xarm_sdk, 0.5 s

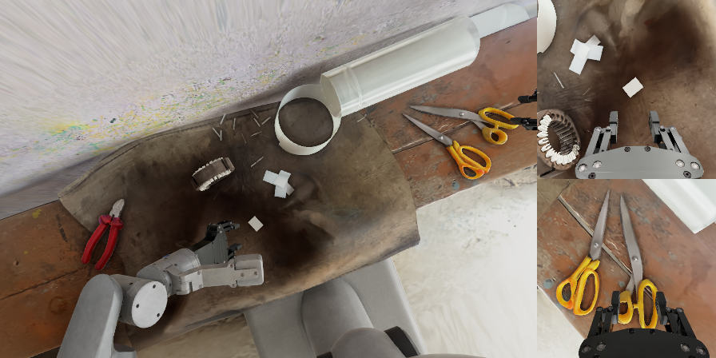R 319 -506 124, 34 37 -86, 75 -67 0, 41. L 276 150 101, 7 -51 -85, -94 24 -22, 36. Camera 318 56 767, 7 -3 -100, -34 -94 0
right.set_servo_cartesian([319.4, -505.9, 124.3, 179.9, -30.3, 48.2])
right.set_gripper_position(503)
left.set_servo_cartesian([275.6, 149.7, 101.3, -165.6, -28.1, -111.3])
left.set_gripper_position(447)

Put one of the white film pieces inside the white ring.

right.set_servo_cartesian([319.3, -505.8, 124.4, 179.9, -30.3, 48.2])
right.set_gripper_position(509)
left.set_servo_cartesian([288.5, 121.8, 67.8, -175.4, -18.1, -144.9])
left.set_gripper_position(435)
